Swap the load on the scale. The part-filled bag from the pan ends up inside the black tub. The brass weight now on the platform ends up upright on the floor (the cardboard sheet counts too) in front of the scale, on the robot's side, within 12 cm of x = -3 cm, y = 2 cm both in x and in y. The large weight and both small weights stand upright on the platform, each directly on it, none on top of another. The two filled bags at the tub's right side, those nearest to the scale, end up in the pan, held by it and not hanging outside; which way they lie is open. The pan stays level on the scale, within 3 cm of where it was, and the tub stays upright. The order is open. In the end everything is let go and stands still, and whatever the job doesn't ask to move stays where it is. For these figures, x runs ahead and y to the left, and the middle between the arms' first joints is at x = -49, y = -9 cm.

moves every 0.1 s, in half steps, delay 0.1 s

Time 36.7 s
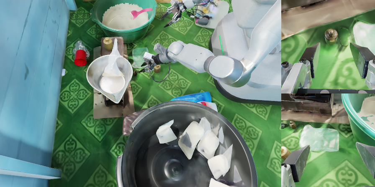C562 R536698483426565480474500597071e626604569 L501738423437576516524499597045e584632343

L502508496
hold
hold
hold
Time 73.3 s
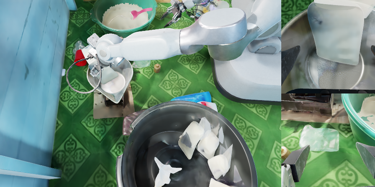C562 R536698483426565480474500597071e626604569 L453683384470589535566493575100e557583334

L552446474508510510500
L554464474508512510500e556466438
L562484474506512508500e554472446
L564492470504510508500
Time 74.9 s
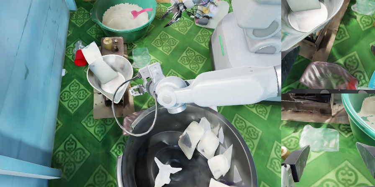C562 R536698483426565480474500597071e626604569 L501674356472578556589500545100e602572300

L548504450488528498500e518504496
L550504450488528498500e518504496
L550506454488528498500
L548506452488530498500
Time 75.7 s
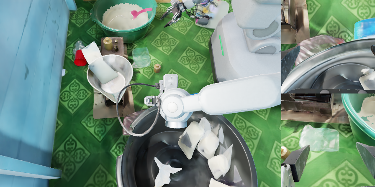C562 R536698483426565480474500597071e626604569 L524676337499588548600501501100e606571299

L550508454488530498500
L552512454488530498500
L554516458488532496500
L552520462488532496500
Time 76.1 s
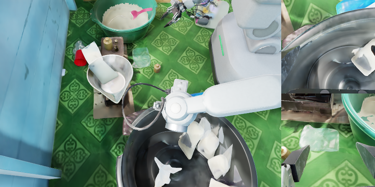C562 R536698483426565480474500597071e626604569 L535679327511592538597497478100e608571299

L552524464488530498500
L556526466488530496500
L556532470488530496500
L552534472488530496500
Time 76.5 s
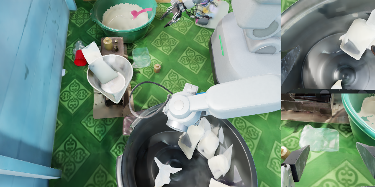C562 R536698483426565480474500597071e626604569 L546684319520594526590492457100e610570298

L534522484494516498500
L528520490496514498500
L530526484494518498500
L534526486494518496500
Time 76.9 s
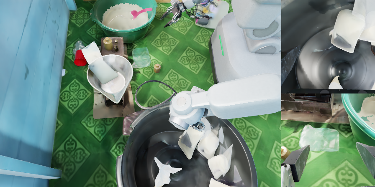C562 R536698483426565480474500597071e626604569 L554690315525595516581488443100e611571298

L522514492496510498500
L516512496498508500500
L516514492498508500500
L518514492496508498500
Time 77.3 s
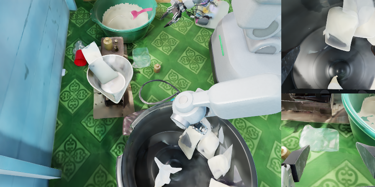C562 R536698483426565480474500597071e626604569 L557693313527596512577486438100e611571298

L514512494496508498500
L512510496498506498500
L512510496498506498500
L512510496498506500500
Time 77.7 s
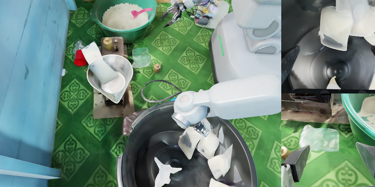C562 R536698483426565480474500597071e626604569 L560695311528596508574483435100e612571298

L510510498498506500500
L508504498
hold
hold
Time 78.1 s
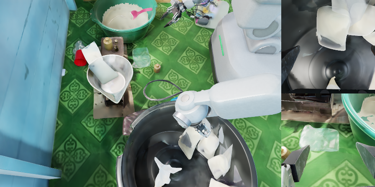C562 R536698483426565480474500597072e626604569 L561697311529596506572483433100e611571298

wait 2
L504524496
L506548492
L512560490
L512560488
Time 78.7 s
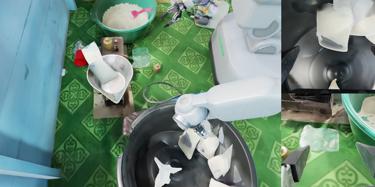C562 R536698483426565480474500597072e626604569 L562704311528596507572484433100e608573299

L512562488
L512562488
L516560490
L516560492
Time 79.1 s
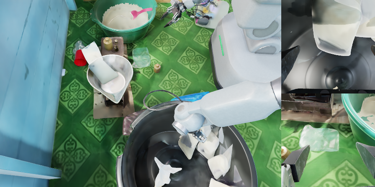C562 R536698483426565480474500597072e626604569 L563715310528596507572484433100e603576300

L512536494
L512532496
L508536498
L514538498
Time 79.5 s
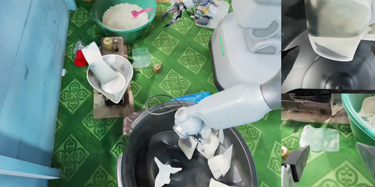C562 R536698483426565480474500597072e626604569 L565723310528596507572483433100e599579302

L508522496
L506518496
L504520498
L506520498
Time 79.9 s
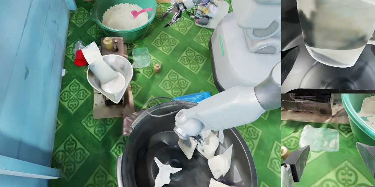C562 R536698483426565480474500597072e626604569 L567728310529596507572483433100e596581303

L506516498
L504514498
L504516498
L504516498
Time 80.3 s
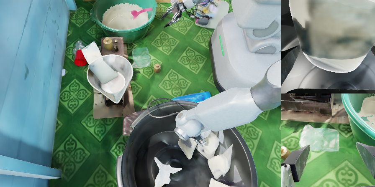C562 R536698483426565480474500597072e626604569 L568732310529596507572483433100e595583304

L504512498
L502506498500502500460
L500502498500502500460
L500500500500500500460
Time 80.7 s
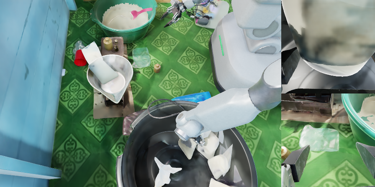C562 R536698483426565480474500597072e626604569 L569733310529596507572483432088e594584304

L500500498498500500460
L500500498498500500460
L500500498500500500460
hold
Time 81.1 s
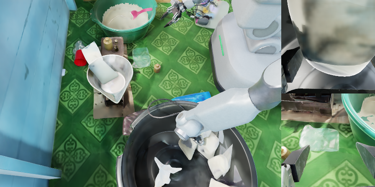C562 R536698483426565480474500597072e626604569 L569733310528596506572483433084e594584304

hold
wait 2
L490466494
L480434490
L466404490
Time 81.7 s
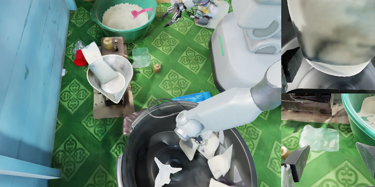C562 R536698483426565480474500597072e626604569 L569729308530595505571481432084e596582303

L458390498
L458400504504488504490
L464414510504474504490
L474424510504466502490
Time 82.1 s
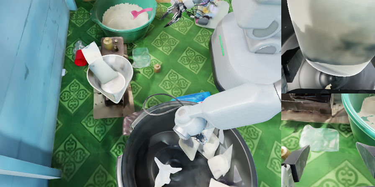C562 R536698483426565480474500597072e626604569 L564709306529595508576482437084e605574299

L476428510504464502490
L476428510504462502490
L476428512504462504490
L476428512502462504490
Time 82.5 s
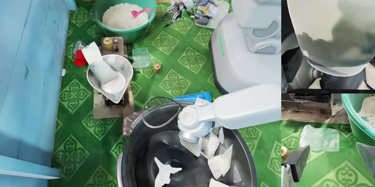C562 R536698483426565480474500597072e626604569 L560693308526595519591483463084e615570297

L478428514504462502490
L476428514504462502490
L476428510504462502490
L476426512504462504490
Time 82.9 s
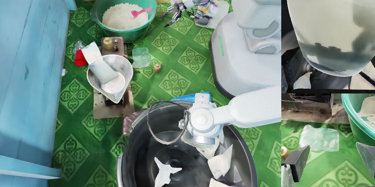C562 R536698483426565480474500597072e626604569 L558681309521594526598482487084e622569297

L476426512504462504490
L474432516504462504490
L470436518504462504490
L468442522504464502490e518486500
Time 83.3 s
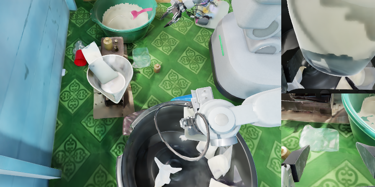C562 R536698483426565480474500597072e626604569 L554668311512594532597483516084e630568296

L464448524504464502490e512484500
L460458528502474502490
L452462532502484502490
L440470542502490502490
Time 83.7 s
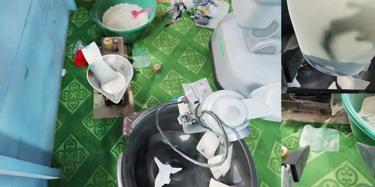C562 R536698483426565480474500597072e626604569 L547659315504594535591482537084e631567297

L434476544502492502490
L434486544502492502490
L434490542502490504490
L436494542502490504490
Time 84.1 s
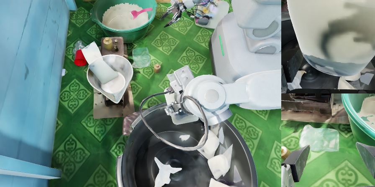C562 R536698483426565480474500597072e626604569 L534656325501593536588482544084e622569297

L436494542502492502490
L434492542502492502490
L432492542502492502490
L434492542502492502490
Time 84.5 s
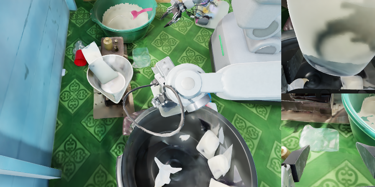C562 R536698483426565480474500597072e626604569 L524657332499593536585482549084e613570298

L434492542502490502490
L434492542502490502490
L434492542502492504490
L434490542502492504490
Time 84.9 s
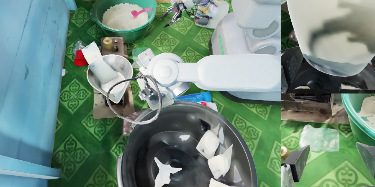C562 R536698483426565480474500597072e626604569 L511657340497593537582481554084e602572300

L436492542502490502490
L436492542502490502490
L436492542502492502490
L436492542502492502490
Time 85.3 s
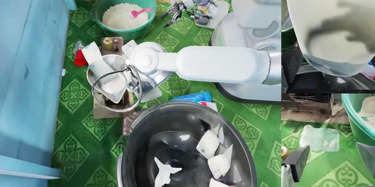C562 R536698483426565480474500597072e626604569 L499657348494593537578481559084e592572304

L434492538500492502490
L434492534500490500490
L436494534500490500490
L436492532498492502490
